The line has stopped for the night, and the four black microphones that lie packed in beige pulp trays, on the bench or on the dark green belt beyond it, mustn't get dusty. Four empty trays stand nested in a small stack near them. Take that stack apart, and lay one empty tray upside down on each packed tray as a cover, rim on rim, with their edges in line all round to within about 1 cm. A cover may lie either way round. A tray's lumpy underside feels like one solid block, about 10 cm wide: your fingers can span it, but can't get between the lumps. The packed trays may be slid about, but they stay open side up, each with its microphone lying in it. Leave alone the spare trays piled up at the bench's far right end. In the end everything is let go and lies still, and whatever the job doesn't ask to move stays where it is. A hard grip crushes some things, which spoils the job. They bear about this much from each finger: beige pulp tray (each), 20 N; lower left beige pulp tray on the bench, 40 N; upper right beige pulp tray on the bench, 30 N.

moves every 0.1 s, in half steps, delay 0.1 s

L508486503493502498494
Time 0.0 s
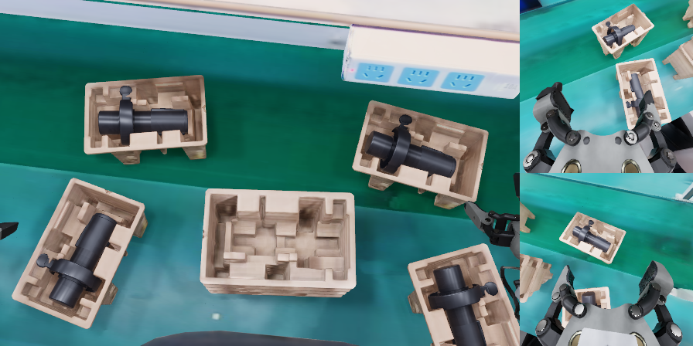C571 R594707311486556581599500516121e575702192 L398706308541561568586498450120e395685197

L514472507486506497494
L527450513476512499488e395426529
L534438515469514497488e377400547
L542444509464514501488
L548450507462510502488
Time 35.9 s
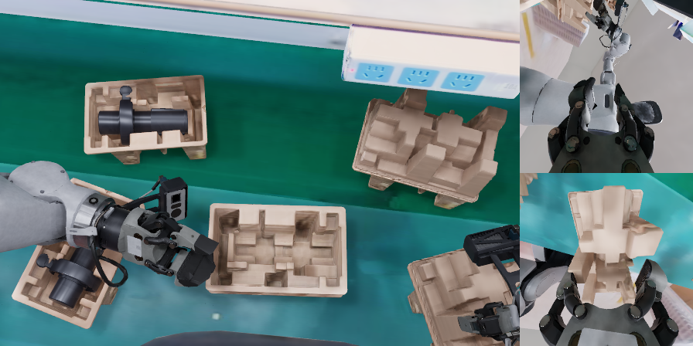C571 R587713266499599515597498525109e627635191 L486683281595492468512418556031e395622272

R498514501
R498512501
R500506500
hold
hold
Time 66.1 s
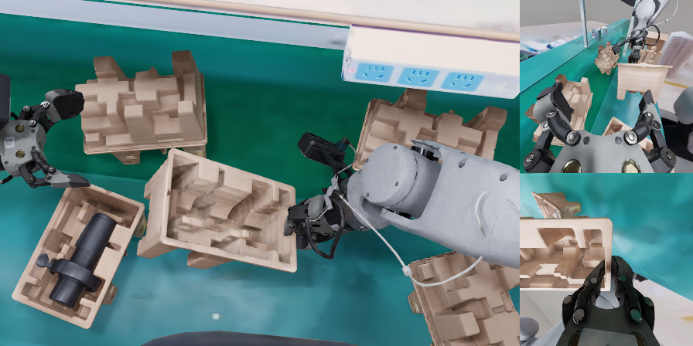C571 R510714297436576494576564489010e591615257 L444682320598500519519488402120e376626253

R482452498492504540500 L505458447498496473500
R477450496491504538500 L507458446496498474500
R466446496493504537500 L510458444496498474500
R461446494493502537500 L512460444496496474500
R452446493493502537500e517542493 L513460445497496475500
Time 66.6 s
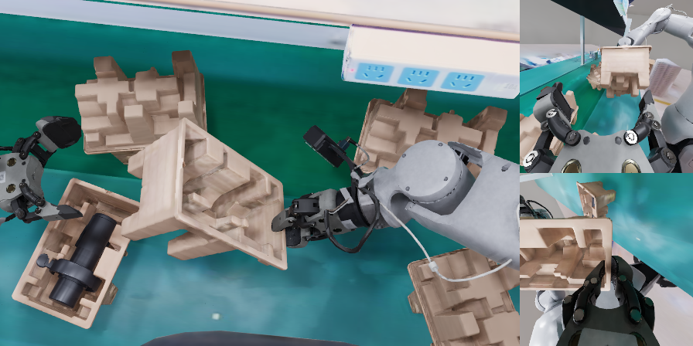C571 R503702296416553491554583484010e598622254 L446673308596481521517481403120e371627244

R448450493494502535500e512544497 L514460447495496476500
R461464494495502526500 L509472464498496484500
R463472493495500521500 L511478472499498487500
R461472494497500520500 L511480474499498487500
R460472492497500519500 L511482474497498488500e492508475
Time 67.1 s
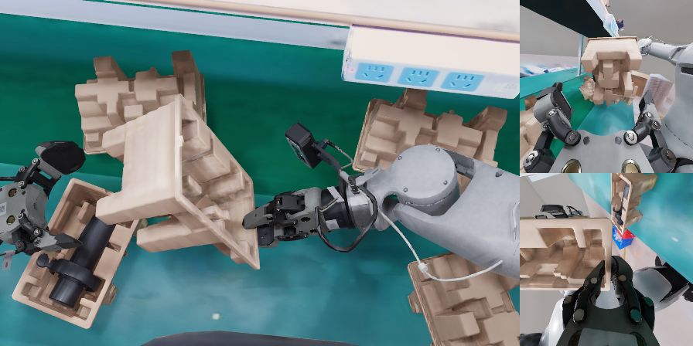C571 R491692294405531490532592480010e599629255 L449665298592467523516477404120e367628237

R467478494497500514500 L507486480496498491500e493508477
R476484494498500512500 L506488487500498494500
R481488495499500509500 L505492491
R483490496498500507500 L505494496499498496500
R484490498498500507500 L505494496
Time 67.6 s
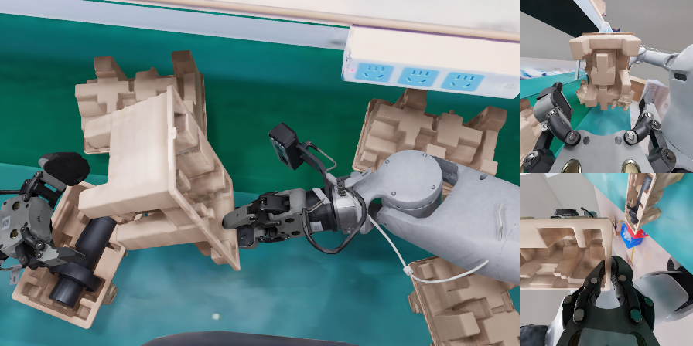C571 R486689293403523490525594478010e598632256 L450664296590464524516475405120e366629234

R486490497498500507500 L505496496
R487492499 L503496497
R488492498500500504500 L504496499
R488492498500500506500e500516500 L504494499501498497500
R490494497e502516499 L504494499
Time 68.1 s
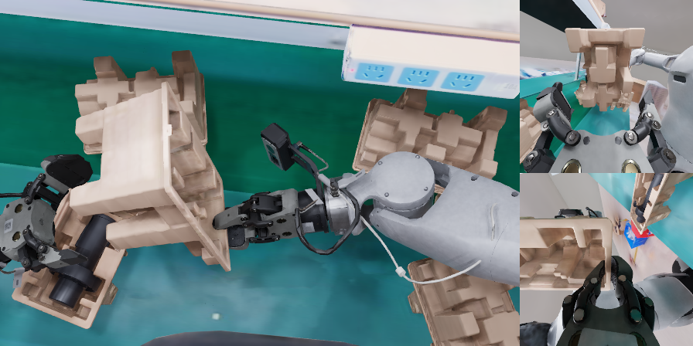C571 R483686293402518490520595478010e597633256 L451663295589463525516474405120e366629234

R496498500 L504496499
hold
hold
hold
hold
